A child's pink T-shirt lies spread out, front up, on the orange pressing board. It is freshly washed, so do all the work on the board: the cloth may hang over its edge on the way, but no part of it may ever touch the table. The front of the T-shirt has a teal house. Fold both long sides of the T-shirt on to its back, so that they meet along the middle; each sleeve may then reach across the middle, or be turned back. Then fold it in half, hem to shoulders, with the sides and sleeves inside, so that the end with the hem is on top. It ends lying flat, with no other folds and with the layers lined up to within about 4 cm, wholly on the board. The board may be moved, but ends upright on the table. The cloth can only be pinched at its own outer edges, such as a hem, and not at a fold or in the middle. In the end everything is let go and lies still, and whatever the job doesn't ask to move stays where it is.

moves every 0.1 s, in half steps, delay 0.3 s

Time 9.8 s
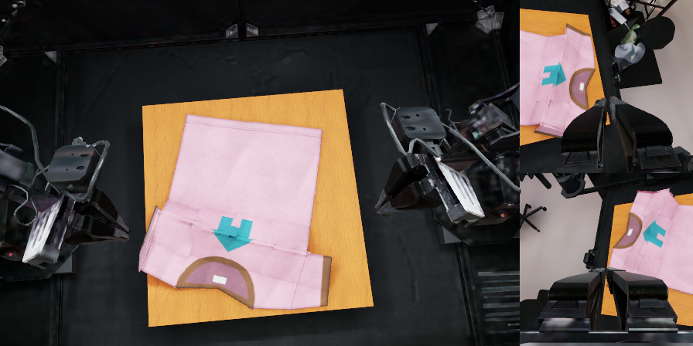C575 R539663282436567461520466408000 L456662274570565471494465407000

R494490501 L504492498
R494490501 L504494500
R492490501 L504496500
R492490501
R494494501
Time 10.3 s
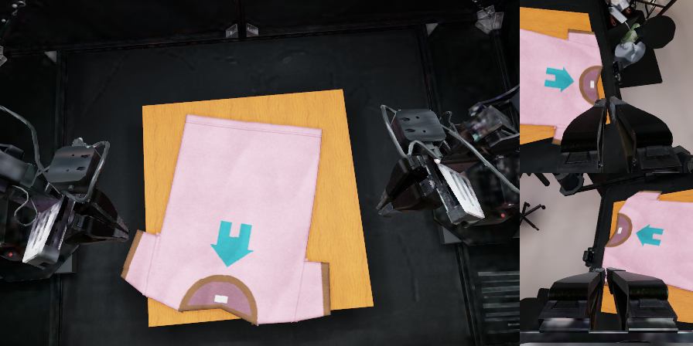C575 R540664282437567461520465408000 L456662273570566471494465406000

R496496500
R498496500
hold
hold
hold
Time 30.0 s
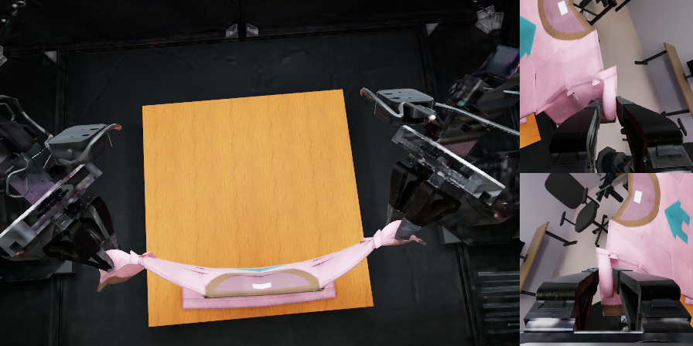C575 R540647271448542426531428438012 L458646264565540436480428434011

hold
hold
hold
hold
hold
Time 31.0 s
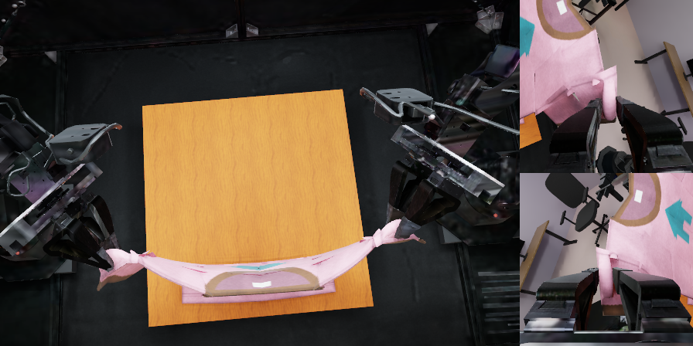C575 R539649274448542426532429438012 L458648266565540436479428434011

R495534552 L495536552
R495540554496502498490 L495540554498496502490
R494546556 L496546556
R494554556496504498490 L494554558
R494558558 L494558560496496502490
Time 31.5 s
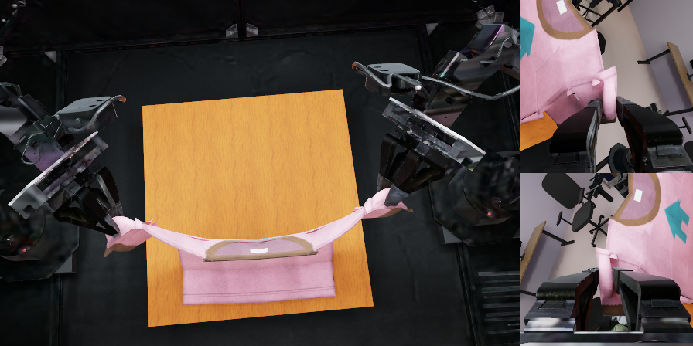C575 R539655284447542426532429437012 L456654276566540437479429433011

R496542540498504498490 L496544542
R496542540 L496542540
R496548544498502500490 L495550546498498502490
R496546544 L496546544
R495548548496504498490 L495548548496494502490
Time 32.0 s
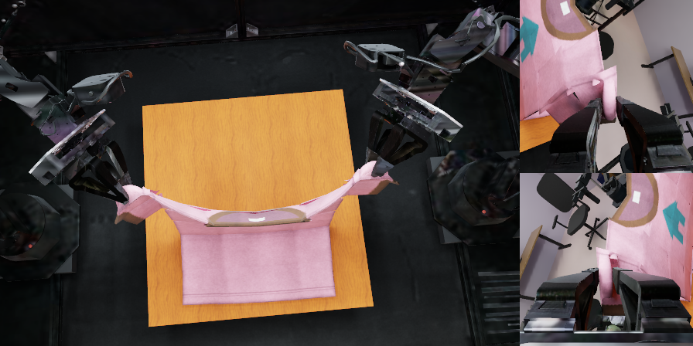C575 R538666295446541427530428437012 L456665287568540438481428433011

R495552550496504498490 L495552550
R495550552496504498490 L495550552
R497552554496504498490 L495552554498496502490
R497556554 L495556554
R496560558498504498490 L492560558498496502490
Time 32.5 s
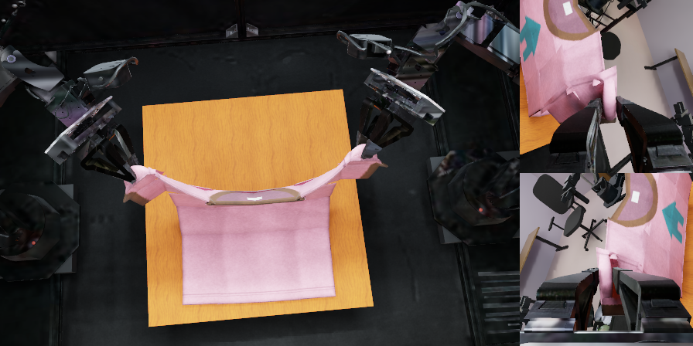C575 R537676306444541428528428437012 L455676298569540440483428433011

R498540538 L492540537
R498542536498504496490 L494542538496496502490
R498552540 L494552540
R497560550496504496490 L493560548498496502490
R499562552496506496490 L493562550498494504490
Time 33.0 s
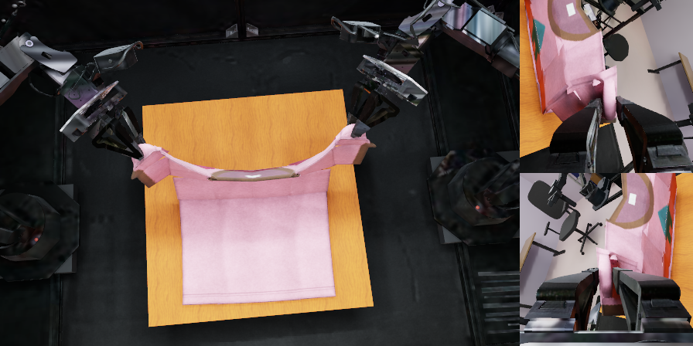C575 R535687317442540429526427437012 L454686309571540441486427433011

R497564550498508496490 L493564550498492504490
R498558544498506498490 L494560544498492504490
R498560540498506496490 L492562543498492504490
R500558538498506496490 L494558540498494504490
R500554536498506496490 L494552538498494504490
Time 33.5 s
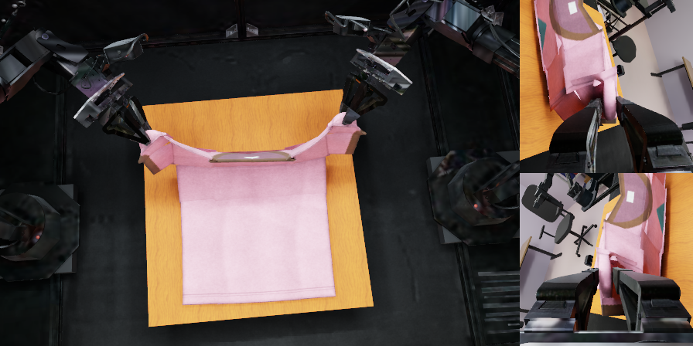C575 R534700328440541431522426437012 L454699320572540444489426433011

R502534524 L496534522
R500528518496504498490 L494528518498496502490
R501524514498502498490 L494526516
R501524514498504496490 L494526516498496502490
R501520510 L495522512
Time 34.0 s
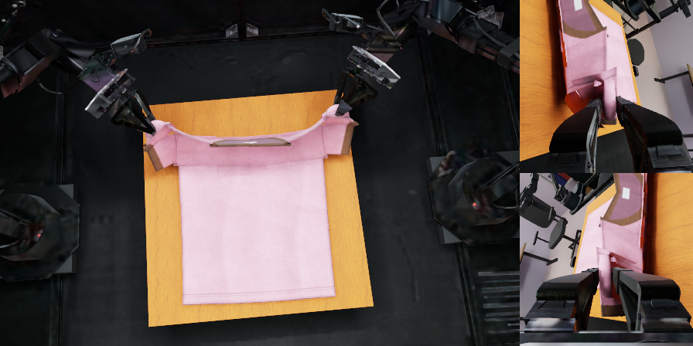C575 R534712336438541433518425437012 L453710328574541447494425434011

R501516508 L497516510498496502490
R501512506498500500490 L497514508
R503512506498502498490 L497514508
R503512508 L497512508
R501512506 L495510508500498500490
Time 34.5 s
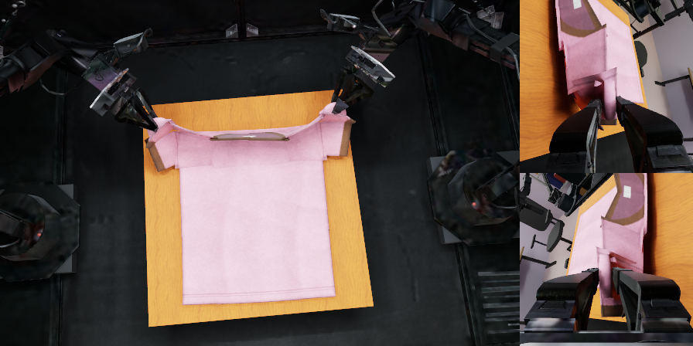C575 R533716338437542434515424437012 L453715331575541448497424435011

R502506502 L496504504
hold
R504498500
R504498500 L498498498
R502496498 L498498498
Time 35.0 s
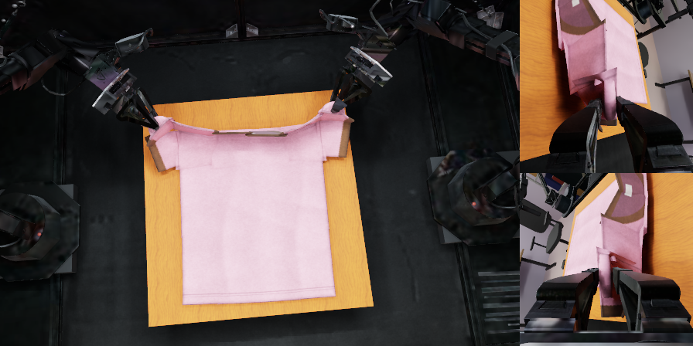C575 R533719340436542435513423437012 L452718333575541449498423436011

R502496498
R502496498
R500496498
R500496500
hold
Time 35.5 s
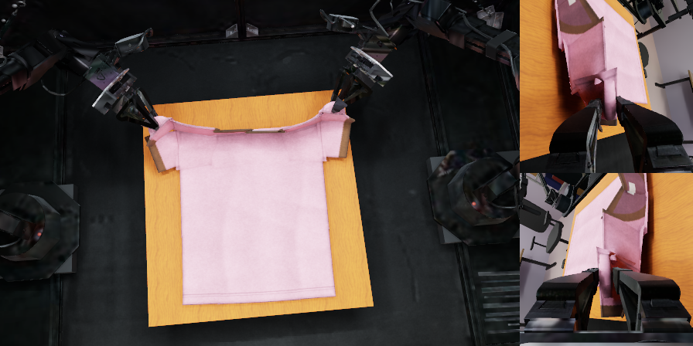C575 R533719340437542435513423438012 L452718333575541449498423436011

hold
hold
hold
hold
hold
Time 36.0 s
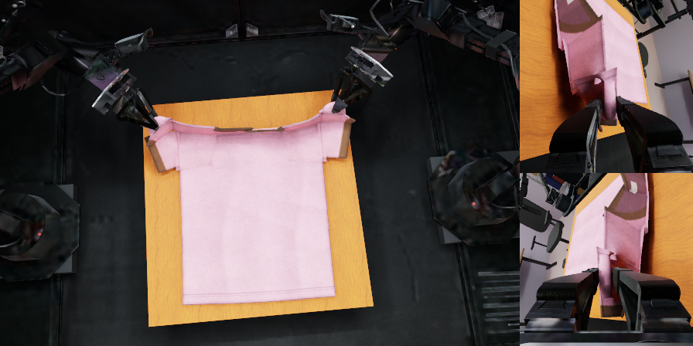C575 R533719340437542435514423438012 L452718332575541448498423436011

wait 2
R499516512494502499490 L499516512494500501490
R498530524488502497490 L498532524488498501490
R496552536485506492490 L496550536485496505490
R494562542487508491490 L498558542487492507490
R494574542491510489490 L498568544491490511490
R494580538495510485490 L500576544495488514490
R495556526497506490490 L499554530497492510490
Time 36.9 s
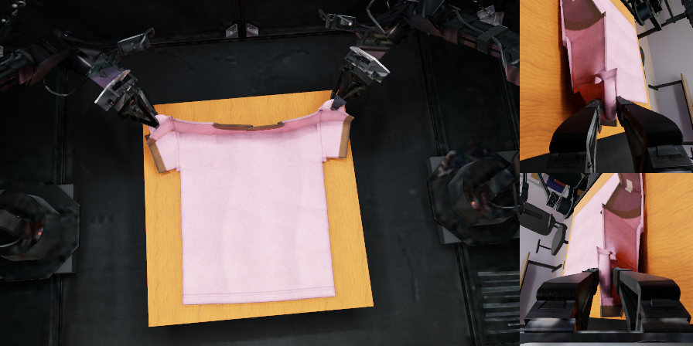C575 R533724344437540434510419442012 L451723336575539447500419441011

R497530512499502494517 L500528516499498506518
R498512504500502498517 L501508510502500502518
R500508502500500498513 L501504506502500502514
R498506500 L501504506
R500506500 L502504504
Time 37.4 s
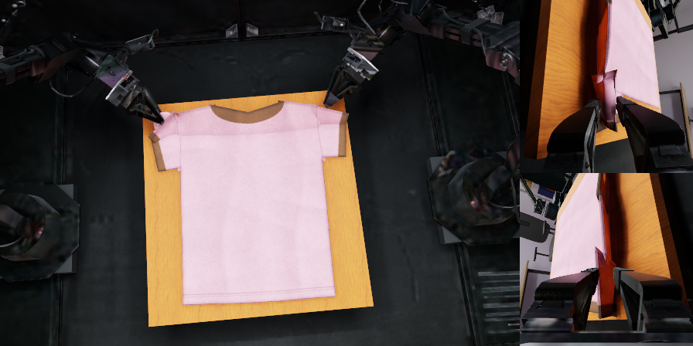C575 R533734349436542436502417444019 L451734341576541450508417445020

R500504498 L502502504
hold
R499498512516500502500 L501498512516500502500
R497494526532500503500 L500494524532500503500
R497488532544500504507 L499488532544500502507
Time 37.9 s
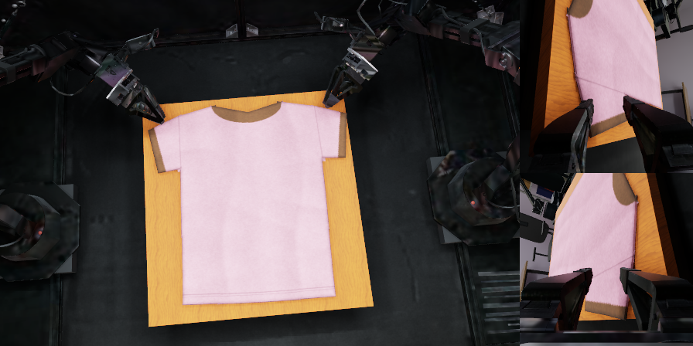C575 R533735349436542436502417444026 L451734342576542450509418444027

R495480532548500505507 L499484532548502503507
R495470528548500505510 L499472526548502503510
R494460520548498507507 L500462522548502503507
R497436510548498507500 L501434514548502503500
R498412504548498505500 L499414508548502505500
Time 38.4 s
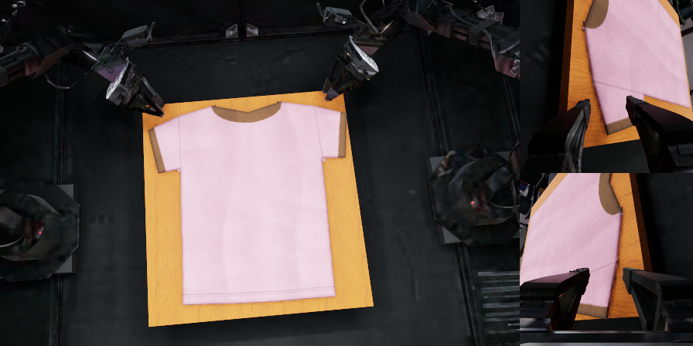C575 R532735355435555448502433426034 L450734348574555462512433426035

R500436496530498503500 L500434502532500503500
R499468492514498501500 L502466500516500502500
R498492496 L502490500
R498494496 L502494500
R498494496 L502494500
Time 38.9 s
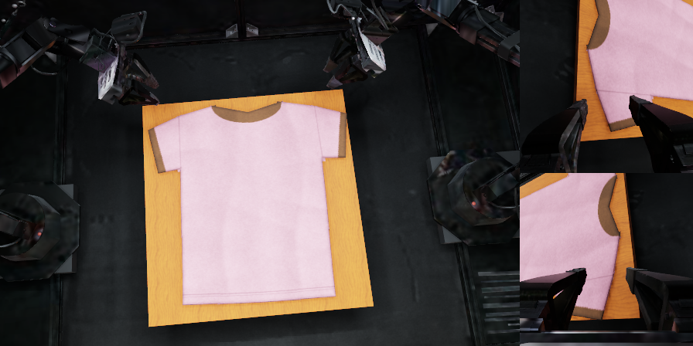C575 R532722358433566466505458409039 L450722350572566480512459410040

R498494496 L504494500
R498496498 L504496500
R498496498 L502496500
hold
hold
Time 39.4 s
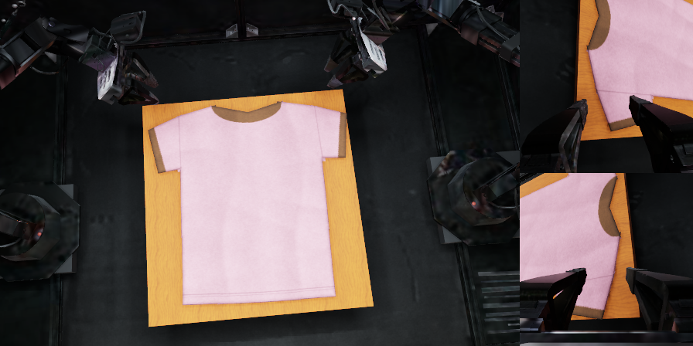C575 R532722358433566466505459409039 L450721350572566480512460409040

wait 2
R499504488497510492500 L504504484508514503500
R498506478494520483500 L507506469515526508500
R497510466494524479500 L511508455521536512500
R500514462492524477500 L509508451523540512500
R502516464492524477500 L509510453523540512500
